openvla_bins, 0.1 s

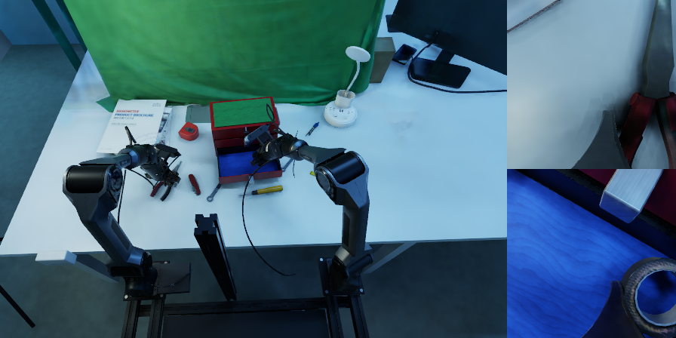R 34 -52 1062, -25 8 97, 79 -56 25, 51. L -312 41 1038, 6 39 92, 93 32 -20, 57. Camera 914, 0 -54 -84

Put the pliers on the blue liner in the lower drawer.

128 128 128 127 129 128 163 128 128 128 128 128 128 148
